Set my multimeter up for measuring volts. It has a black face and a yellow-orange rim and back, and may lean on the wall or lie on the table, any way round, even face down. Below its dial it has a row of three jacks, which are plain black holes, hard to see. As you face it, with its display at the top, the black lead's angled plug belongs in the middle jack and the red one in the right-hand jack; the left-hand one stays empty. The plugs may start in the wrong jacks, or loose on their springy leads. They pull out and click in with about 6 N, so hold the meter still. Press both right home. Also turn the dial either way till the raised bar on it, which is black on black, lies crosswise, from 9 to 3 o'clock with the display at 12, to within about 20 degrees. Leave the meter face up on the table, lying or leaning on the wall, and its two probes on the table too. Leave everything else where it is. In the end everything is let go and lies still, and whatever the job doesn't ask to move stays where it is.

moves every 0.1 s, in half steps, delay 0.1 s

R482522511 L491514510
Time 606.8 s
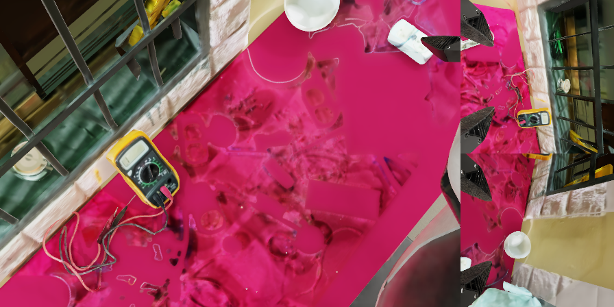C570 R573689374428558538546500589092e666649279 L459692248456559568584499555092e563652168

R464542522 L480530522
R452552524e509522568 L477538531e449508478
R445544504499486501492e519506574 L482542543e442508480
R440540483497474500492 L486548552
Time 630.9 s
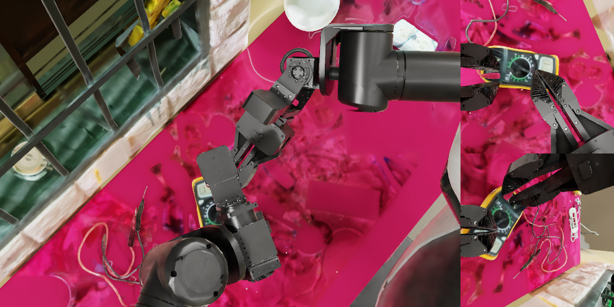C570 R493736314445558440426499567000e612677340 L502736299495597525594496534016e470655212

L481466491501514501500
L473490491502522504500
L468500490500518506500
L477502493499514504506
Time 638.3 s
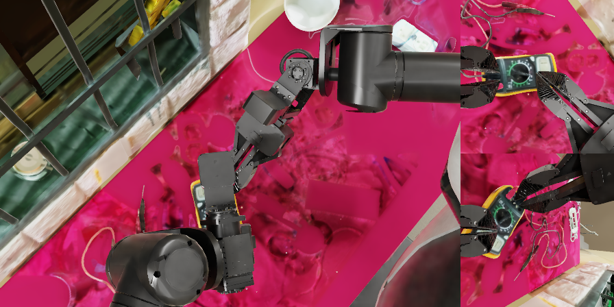C570 R493736314444557440426499567000e612677339 L497735297497596527599500510010e467652212

R500498500 L500514500
R500494500 L501514501
R500490500 L501512501
R500492500 L501508501
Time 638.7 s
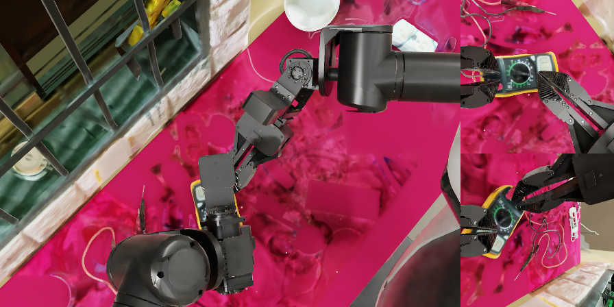C570 R493736314445558440426499567000e612677339 L496737297497596526599500510010e468652212

R500492500 L500504500
R499494499 L500504500
R499494499 L500504500
R499492499 L500500500
R499492499 L500496500
R499494499 L501492499
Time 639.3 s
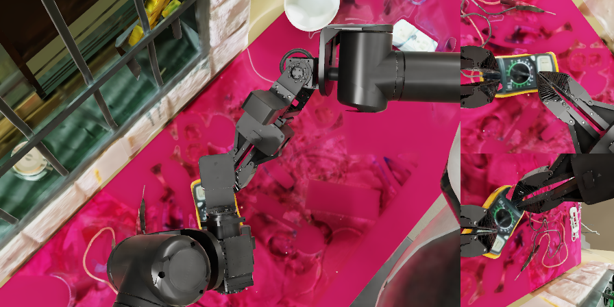C570 R493736314445558440426499568000e612677340 L497737297497596527599500510010e468652212

R500496500 L501492499
L499494501
L496496502
L496496502
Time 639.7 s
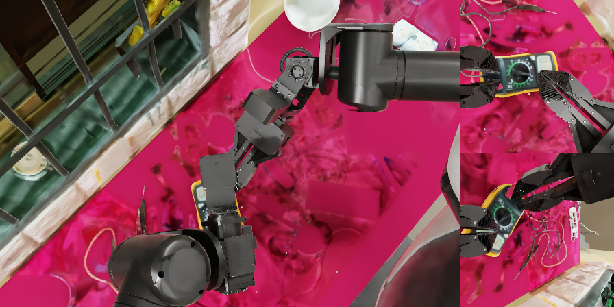C570 R493736314445558440426499567000e612677340 L497737297498596526599500510010e468652212

L497496500
L497496500
L499496501
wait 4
R513476512 L499504501
R525454526 L499508501
R530442538 L499512501
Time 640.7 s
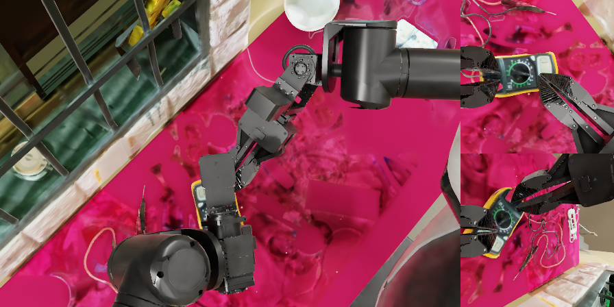C570 R495733315445558440426500567000e614676341 L497737297498596527599500510010e468652212

R520464523 L501510499
R524472527 L504504498499500499514
R536470535 L504502498500500497506
R542464552 L504500498
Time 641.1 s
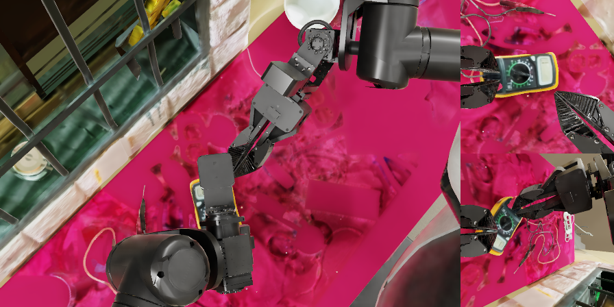C570 R501724321445557439426499567000e620673344 L496737297497596527599500510013e468652212

R527476535 L503502497
R511492515 L501478499497502500500
L500458500
L495462509499504501500
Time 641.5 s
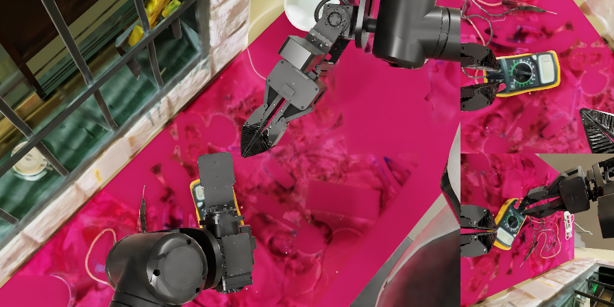C570 R505720327444558440426499567000e624671346 L497735297499597525600499510016e467652213

L492484517492514503505
L493498526486520504505
L493498531487518502500
L494500524489514501508
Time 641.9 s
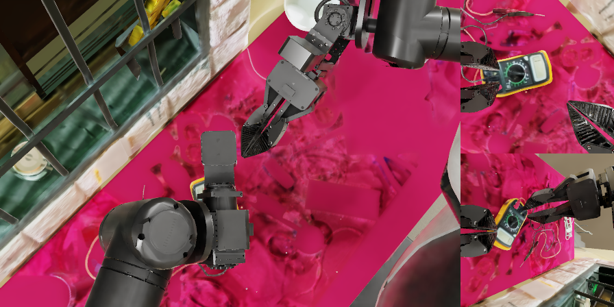C570 R505721327445558440426499567000e624671346 L496731299499598521600500501019e465650220

L495502517490512502507
L498504514493510502505
L498504511494508500500
L498504509494508500500
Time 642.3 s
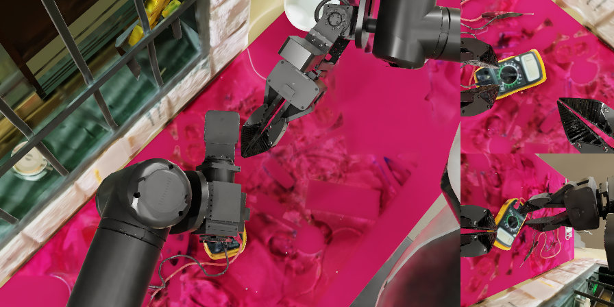C570 R505721327445558440426499567000e624671346 L495730304500599514600501492026e465648231

L496504510493508502500e492474536
L499504510493508502500e491470537
L493502507494506503500
L499504501
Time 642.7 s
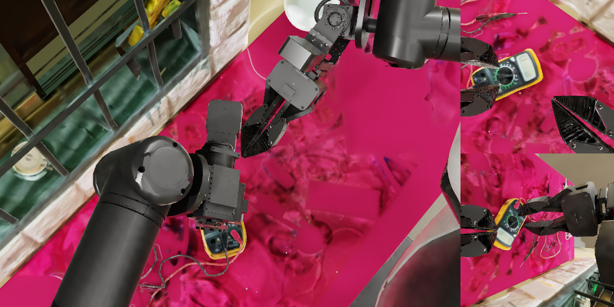C570 R505721327445558440426499567000e624671346 L494730306500599510599501486026e464645237

L501504499
L503504497
L500504497
L501504499
hold
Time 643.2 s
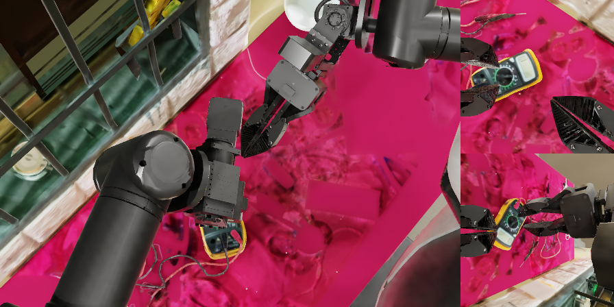C570 R505721327445558440426499567000e624671346 L494731306500600510599501486026e464644238

hold
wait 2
L500516503501496499500
L499532504500492497500
L503534503500494497500
